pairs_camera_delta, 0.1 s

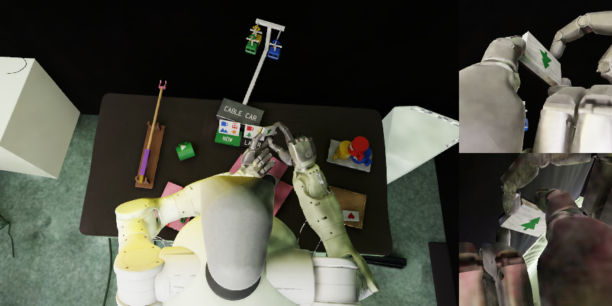R 148 -71 1149, -74 -59 32, -35 74 57, 44, tips -35 -69 202, -32 -121 202, -16 -76 100, 4 -80 92, 22 -87 79. L 126 -55 1137, 33 -74 -58, 78 -14 61, 56, tips -40 73 198, -40 141 198, -12 79 98, 5 80 91, 25 86 80. Camera 1310, -1 -34 -94

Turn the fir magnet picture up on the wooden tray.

R: position x=+0 y=+0 z=+0 rotation rx=-0.1 ry=+0.1 rz=-0.1 grip=-1 thumb thumb_x=+0 thumb_y=+0 thumb_z=+0 index index_x=+0 index_y=+0 index_z=+0 middle middle_x=+0 middle_y=+0 middle_z=+0 | L: position x=+0 y=+0 z=+0 grip=-43 thumb thumb_x=+0 thumb_y=+0 thumb_z=+0
